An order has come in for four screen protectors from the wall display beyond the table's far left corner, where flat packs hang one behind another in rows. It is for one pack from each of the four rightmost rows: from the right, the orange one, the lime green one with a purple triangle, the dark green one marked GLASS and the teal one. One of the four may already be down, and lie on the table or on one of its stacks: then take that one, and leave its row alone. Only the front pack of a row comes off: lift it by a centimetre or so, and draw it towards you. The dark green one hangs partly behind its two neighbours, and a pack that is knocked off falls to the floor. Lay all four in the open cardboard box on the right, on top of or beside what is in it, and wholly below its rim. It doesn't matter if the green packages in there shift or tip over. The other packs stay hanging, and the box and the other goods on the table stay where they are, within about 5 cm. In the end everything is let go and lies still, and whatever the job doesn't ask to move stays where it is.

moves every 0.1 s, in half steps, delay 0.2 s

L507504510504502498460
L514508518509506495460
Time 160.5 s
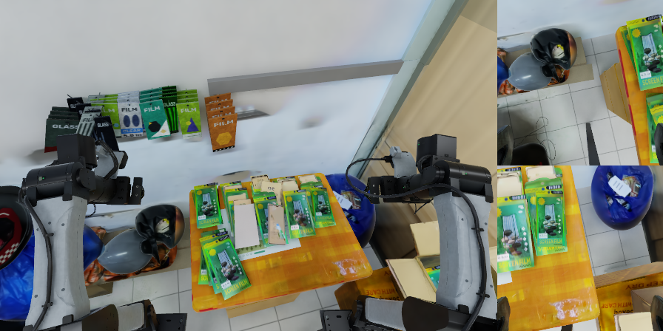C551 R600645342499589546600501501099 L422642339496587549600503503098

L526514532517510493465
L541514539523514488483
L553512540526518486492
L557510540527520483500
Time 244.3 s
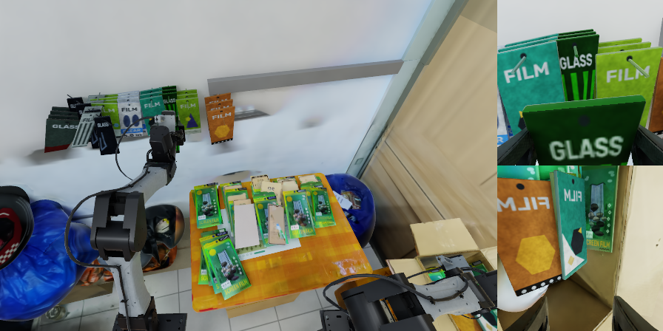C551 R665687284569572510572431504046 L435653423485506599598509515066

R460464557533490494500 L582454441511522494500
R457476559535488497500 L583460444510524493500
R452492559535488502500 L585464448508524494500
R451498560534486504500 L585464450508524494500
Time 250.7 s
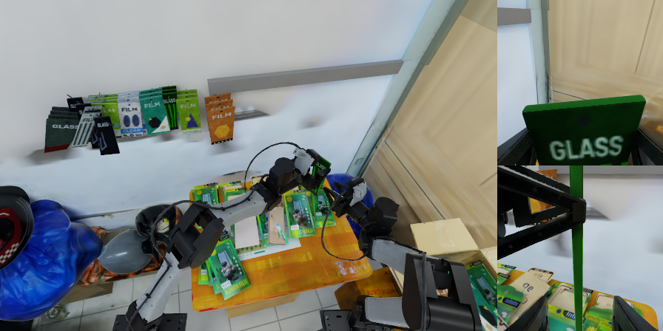C551 R576672368448510585585502552046 L570658380584502554554491416066

hold
R491502514
R484504529
R480508543
R481508549497506499500
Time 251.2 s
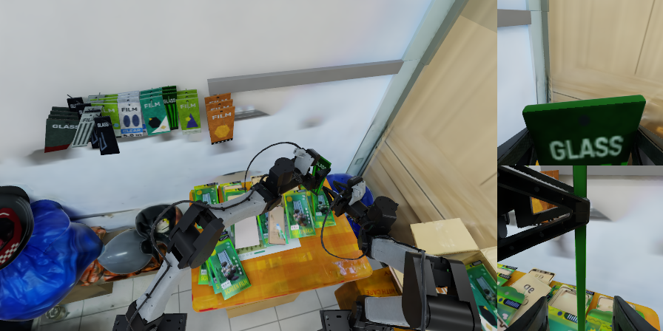C551 R573672370446509584584502554046 L570657380584502554554491416066

R483508550497508499500
R488506550497510499500
R497508538498510501495
R503506528500510500495
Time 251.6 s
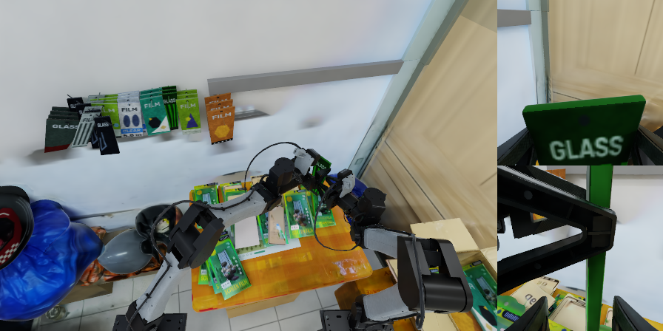C551 R568673377444510582583502556046 L570657380584502554554491416066

R508504516500510500490
R509504509499510498490
R510502506499508498490
R510502506499508498490
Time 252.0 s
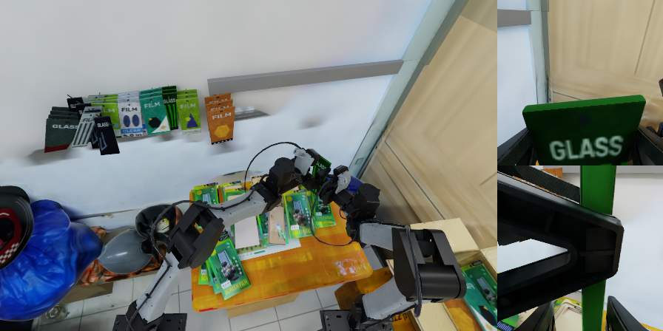C551 R567674380445510583584502555033 L570657380584502554554491416066

R510500506499506498490
R509502504499506498490
R508502502500506500490
R505502502500504500491
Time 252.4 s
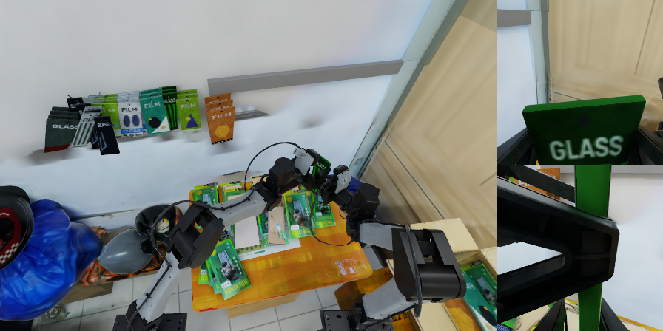C551 R567674380446510584584502554018 L570657380584502554554491416066

R504502500500502500493
R502502499500500500495
R499502498500500500495
R500502500500500500495
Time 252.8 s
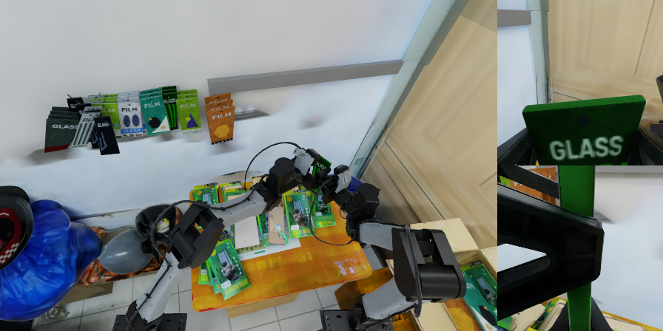C551 R568674381448510585585502552008 L570657380584502554554491416066

R502500499498500501495
R502502499498500501505 L500500500500500500514
L500500500498500501514
L500500500498500501508
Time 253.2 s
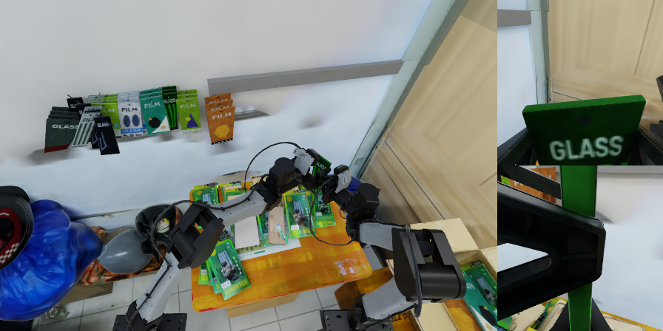C551 R568674381448510585585502552008 L570657380584502554554491416071

hold
hold
hold
R509500504 L490500494
R520500512 L480498488
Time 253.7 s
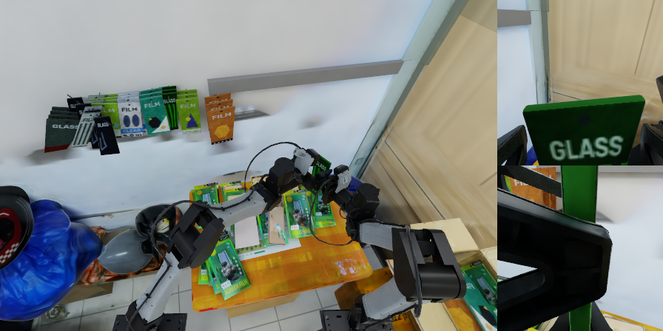C551 R568674381448510585585502552008 L570658380584502554554491416079

R540498511501502497500 L460498476
R557496508502506495500 L443492462
R555494489503508489500 L436476457
R548490470507508483500 L431468460
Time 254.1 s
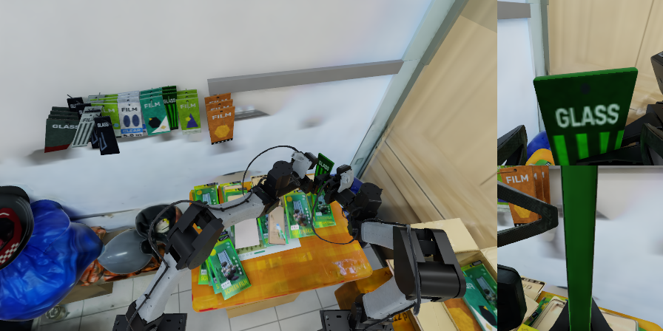C551 R574675382452513587587504548008 L567662376585505553553490416079

R543482452509510479500 L427474464
R543486441508512477500 L427486464
R546494441506516477500 L442492472
R549498442503518476500 L456492478
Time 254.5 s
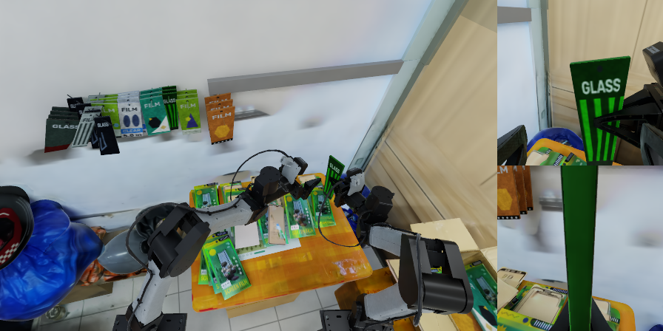C551 R582675376459515590591498542008 L557658370585503553553491416079

R550498446502520474500 L473492487
R552498445502520474500 L480494492
R553498447502520474500 L484494495
R553500447500522475500 L484492495
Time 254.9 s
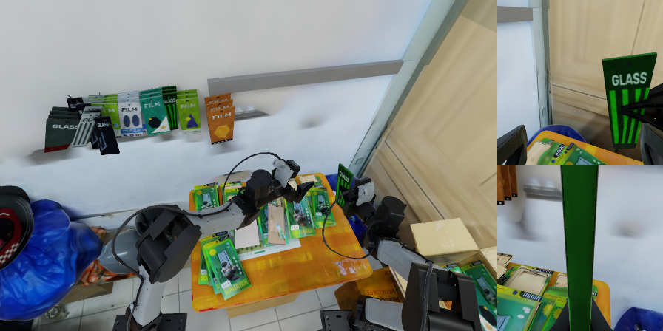C551 R590675367469520593594490533008 L553658368585503553553491416079

R550502446500522475500 L484492495
R552502445499522473500 L487490498
R553504447498522474500 L493494499
R553504447495522473500
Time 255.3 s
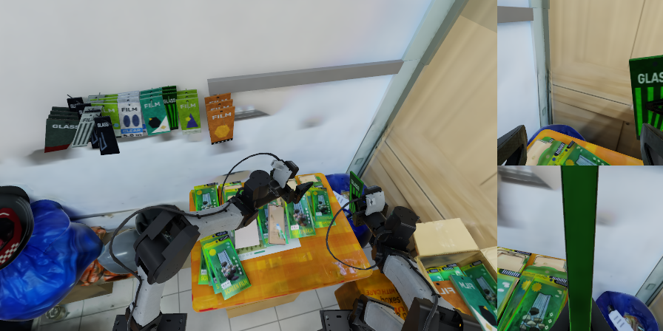C551 R598675359483525595596481522008 L552657367585503553553491416079

R551504448495522473500
R551504448495524473500
R553506447493524474500
R553508447491524475500
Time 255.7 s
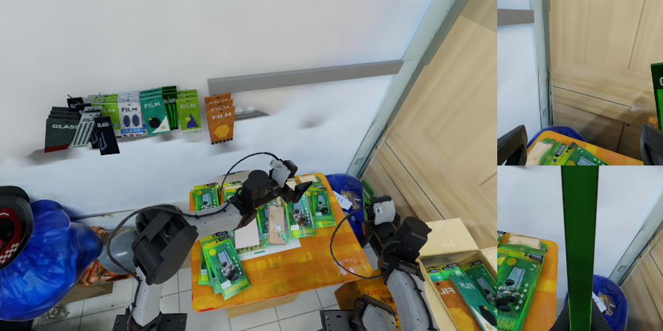C551 R607675350499529596595471510008 L551657367585502553553491416079

R554508448490524476500
R554506448487524475500
R554506448487524475500
R555496450489524474500
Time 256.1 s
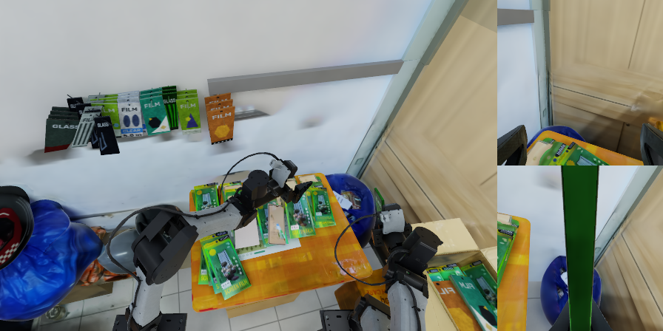C551 R616676341515535592593463499008 L551657367585502553553491416079

R556492452486524474500
R556488452484524474500
R559480453486522474500
R561474454488522473500
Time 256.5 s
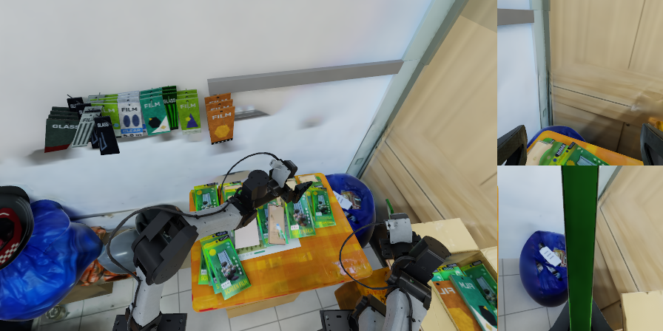C551 R624680332531543585589455490008 L551657367585502553553491416079

R560476455484522474500
R557478454482520475500
R557478454481520476500
R559482453477520478500
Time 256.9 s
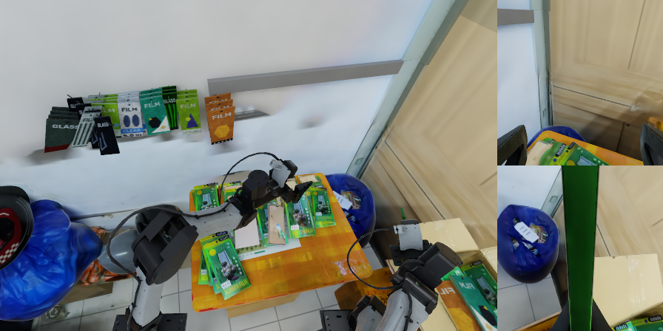C551 R634679324547547575582446482008 L551657367585502553553491416079

R560486455474518482500
R561488454474518482500
R560488452473518483500
R559488453472516486500
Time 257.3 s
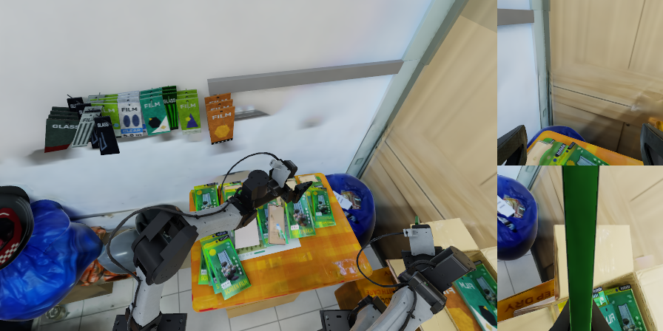C551 R643679316558552562576439480008 L551657367585502553553491416079

R561488454472514486500
R561488454470514486500
R561490454471512488500
R563486453469510489500
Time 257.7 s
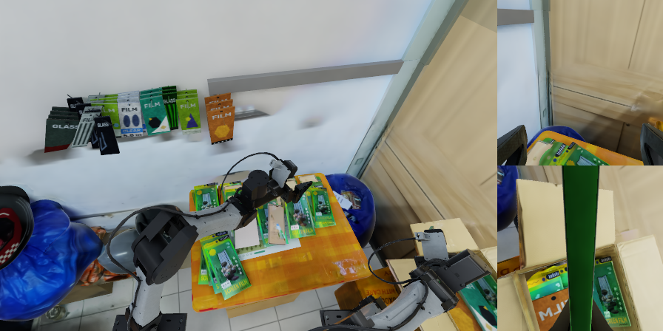C551 R652681308566558548572433481008 L551657367585502553553491416079

R563486453469508489500
R562486455469508489500
R562486455468506492500
R566486453468506492500
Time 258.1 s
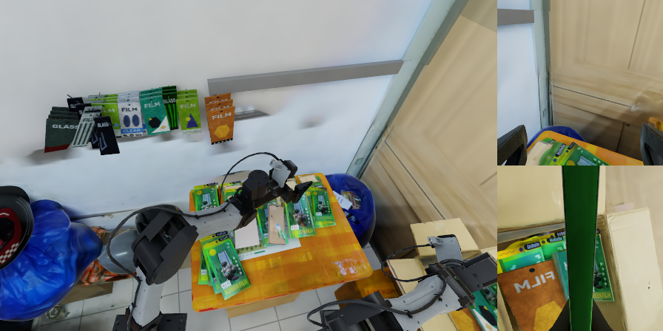C551 R661682300569564534571431487008 L551657367585502553553491416079

R566488453469504494500
R564492454469504494500
R564500459472502494500
R563508462472500494500
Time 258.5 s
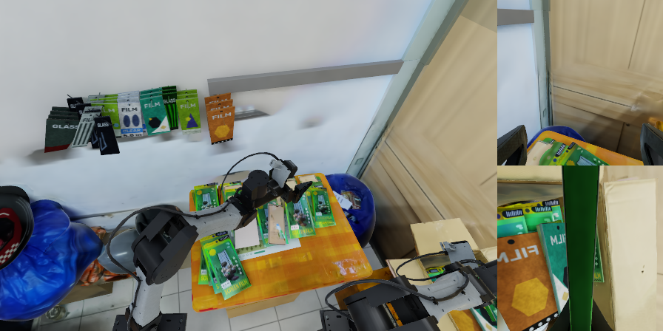C551 R670684293569569521572431495008 L551657367585502553553491416079

R562518467476500497500
R559524471478500498500
R556530477482498496500
R551536482486498496500
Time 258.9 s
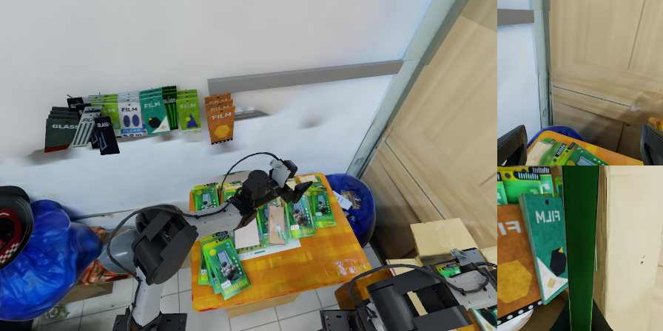C551 R679689288568572512573431502008 L551657367585502553553491416079

R544542488489498497500
R536552492493498499500
R528556494
R520558494
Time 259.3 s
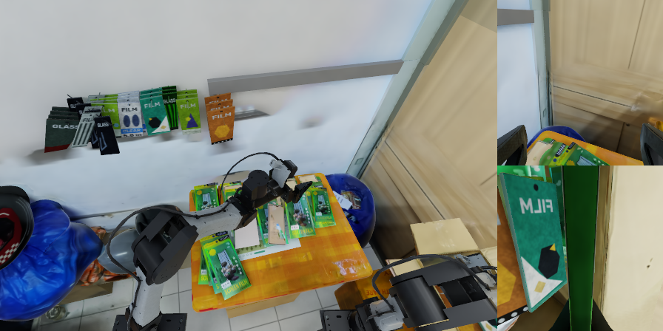C551 R688695286570571509570429505008 L551657367585502553553491416079

R511556494496500505500
R501540493
R499536494
R502532495
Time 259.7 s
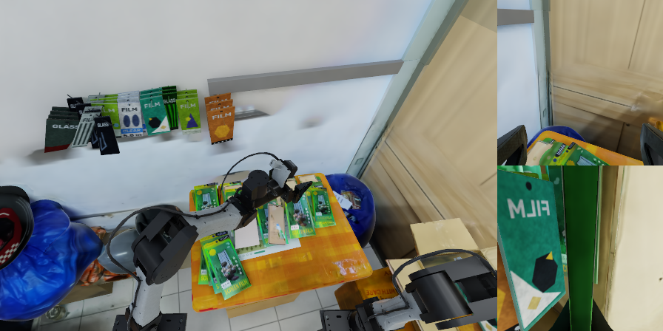C551 R691702287570571508571429506008 L551657367585502553553491416079

R502534495
R497536495
R499532494
R499532494
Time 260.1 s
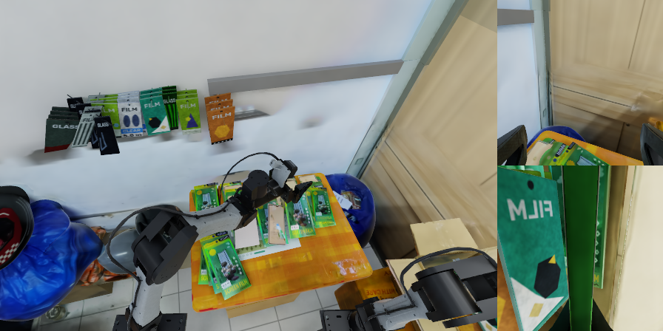C551 R693705287570571508570429506008 L551657367585502553553491416079

R499532494
R496526493
R494522494
R492516493
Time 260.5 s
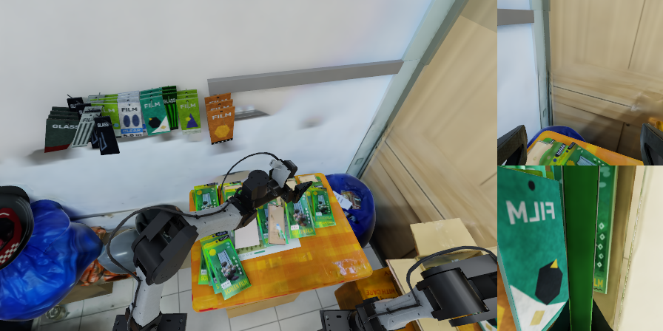C551 R694707287570571508571429506008 L551657367585502553553491416079

R492516493
R492516493
R494514494
R494512494
R496508497
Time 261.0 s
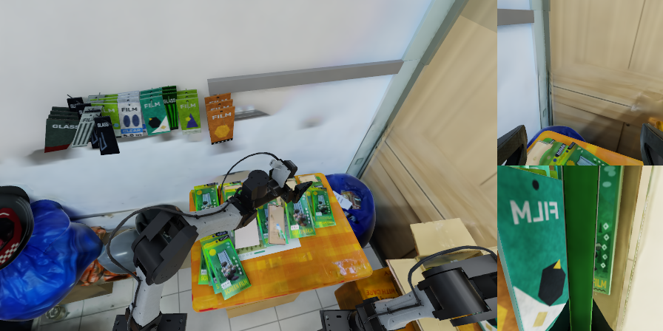C551 R693709286570571508571430506008 L551657367585502553553491416079

R499504498
hold
hold
hold
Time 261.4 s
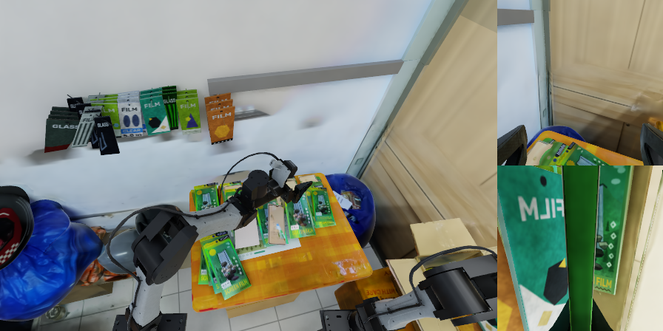C551 R693710286569572507571430507008 L551657367585502553553491416079

hold
R500506500
R500512500
R497516499
R497516499
R498516501
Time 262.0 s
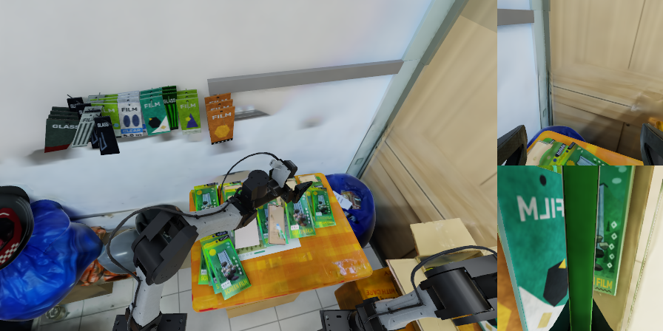C551 R693711286570571507571430507008 L551657367585502553553491416079

R500514500
R498518501
R498518501
R498516501
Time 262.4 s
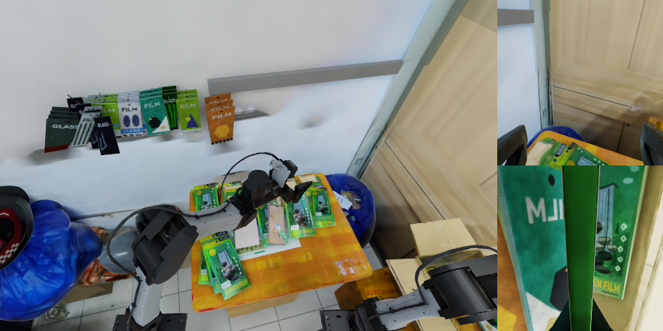C551 R693713286570571507571430507008 L551657367585502553553491416079

R498516501
R498516501
R498516501
R496518502
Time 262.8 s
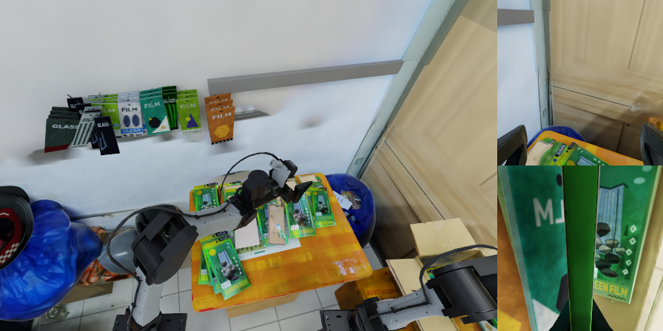C551 R693716286570571507571430507008 L551657367585502553553491416079

R498518501
R498516501
R498516501
R498516501
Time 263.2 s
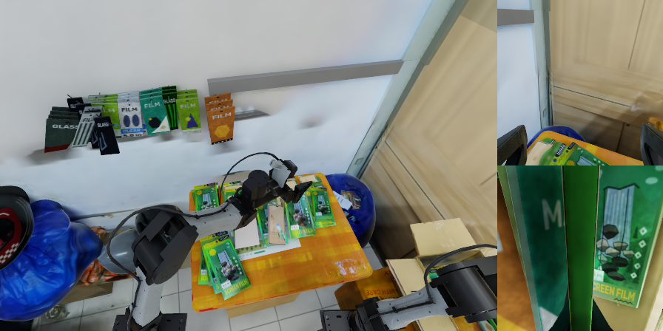C551 R693719286570571507571430507008 L551657367585502553553491416079

R498516501
R498518501
R498518501
R496520500
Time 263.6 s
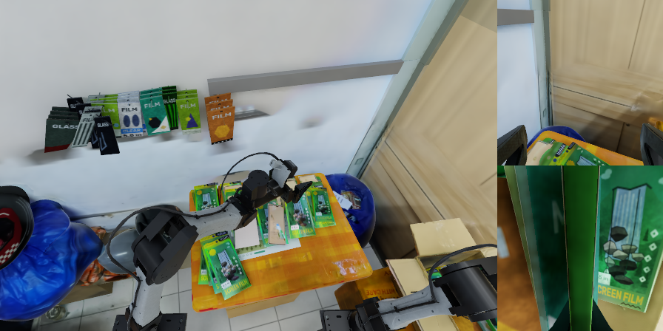C551 R693721286570571507570429507008 L551657367585502553553491416079

R491524500
R490528498
R488530499499500507500
R486528499499498507500
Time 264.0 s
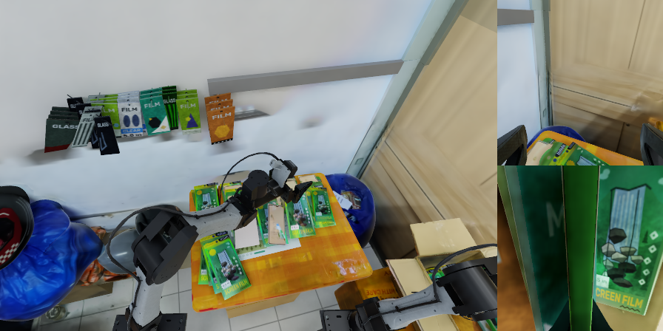C551 R695721286572569508569428506008 L551657367585502553553491416079

R500500500500500500500
R500500500
hold
hold
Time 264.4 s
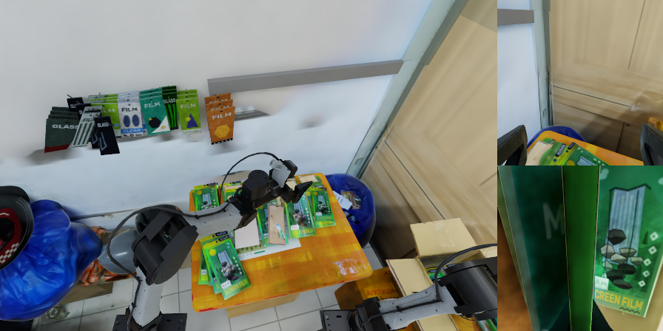C551 R695722286572568508568427506008 L551657367585502553553491416079

R500500500500500500527
R500500500500500500527
R500502500500500500514
R496504500
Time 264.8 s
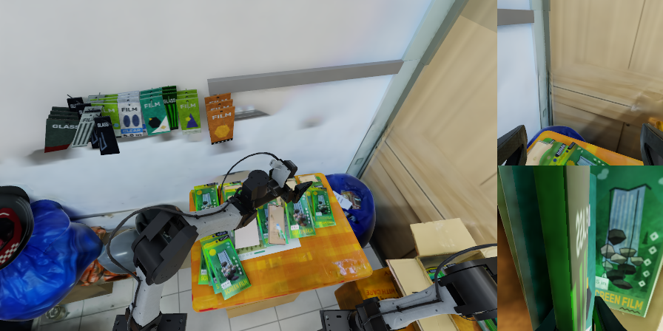C551 R695721286573568508568427506034 L551657367585502553553491416079

R497504499
R497504499
R491498500
R486492499
R476476497
R470462498
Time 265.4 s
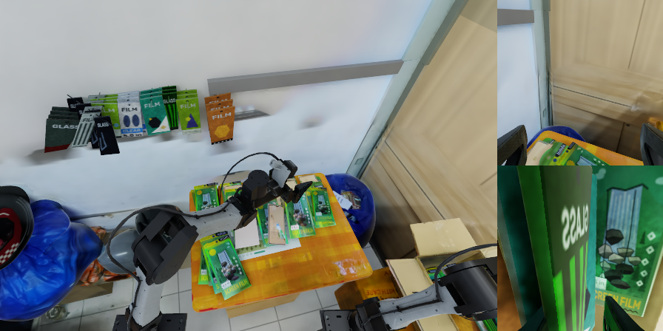C551 R695721286573568508568427506034 L551657367585502553553491416079

R470444498
R478426501502500495500
R488412502502500490500
R495408503502500487500
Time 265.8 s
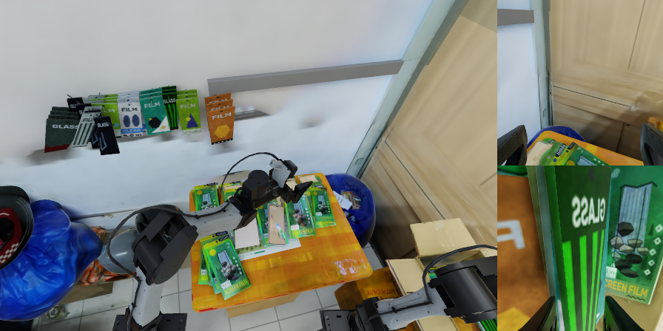C551 R688718285569572507572431507034 L551657367585502553553491416079

R497410504502500487500
R500408504502500487500
R506400506504500486500
R513392507503500485500
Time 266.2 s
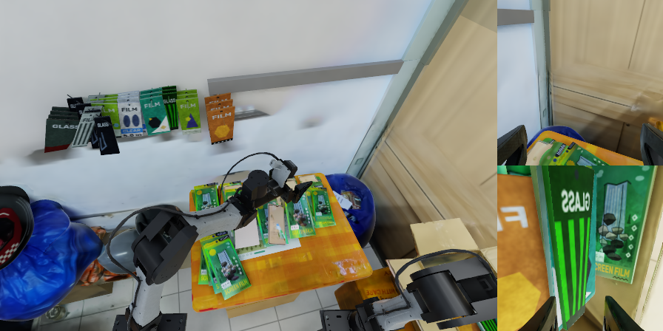C551 R683709284567574507573433507034 L551657367585502553553491416079

R513388507504500482500
R511390508504500482500
R508392507504500482500
R508392507502500483500
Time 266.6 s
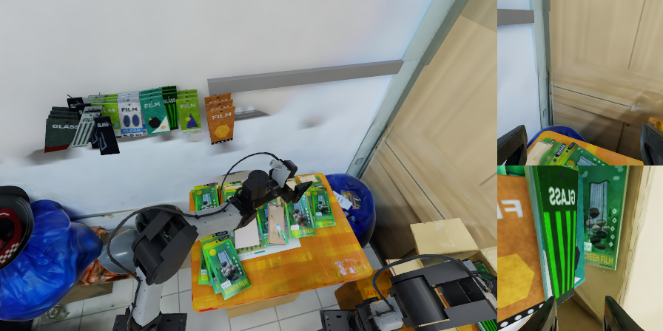C551 R681698284567574507573433507034 L551657367585502553553491416079

R506392506503500485500
R505390504503500485500
R510412506504500482500
R514432509504500482500
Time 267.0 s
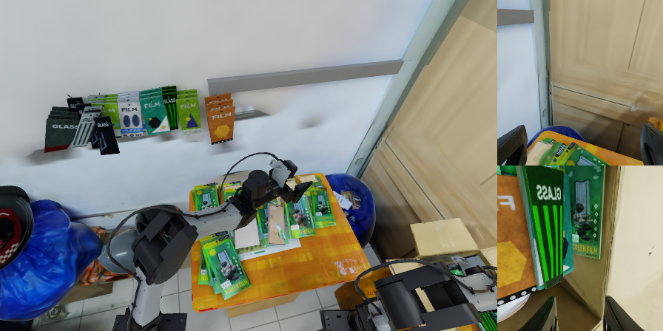C551 R678687283567574506574433507034 L551657367585502553553491416079

R511456508502500487500
R513458507503500489500
R513458507502500487500
R514458506504500486500
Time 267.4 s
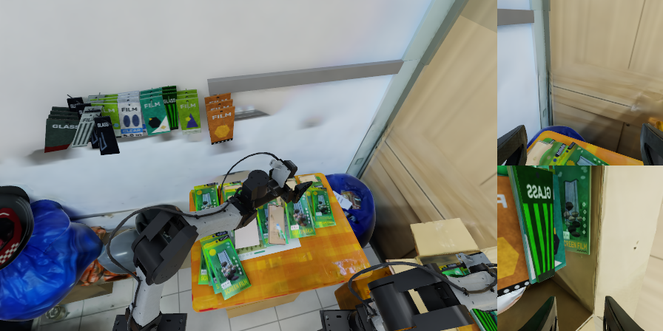C551 R678684283568573507572431507034 L551657367585502553553491416079

R512466505503500489500
R507476505502500492500
R505486504
R502494504
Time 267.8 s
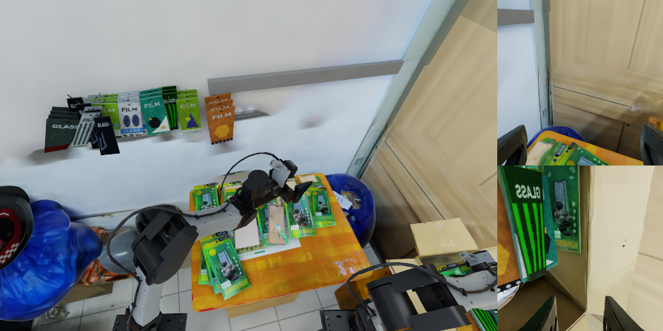C551 R680680283572570507569428506034 L551657367585502553553491416079

R502498504
hold
hold
hold
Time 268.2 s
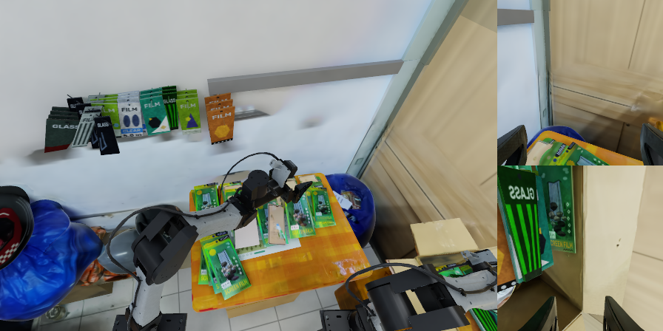C551 R680679284572569507568427506034 L551657367585502553553491416079

hold
hold
hold
hold
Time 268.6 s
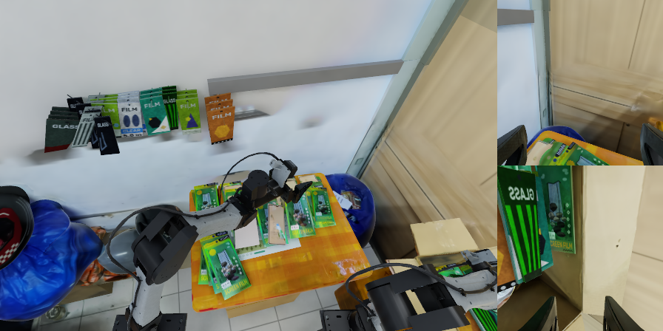C551 R680679284572569508568427506034 L551657367585502553553491416079

hold
hold
hold
hold
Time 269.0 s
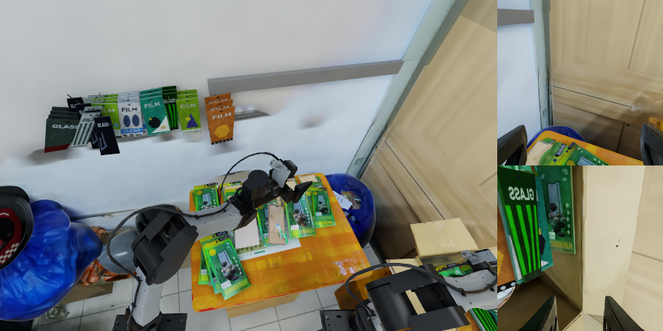C551 R680679284572569508568427506034 L551657367585502553553491416079

hold
hold
hold
hold
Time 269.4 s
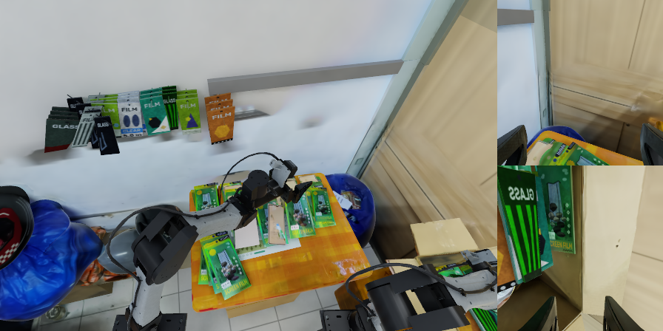C551 R680679284572569508568427506034 L551657367585502553553491416079

done
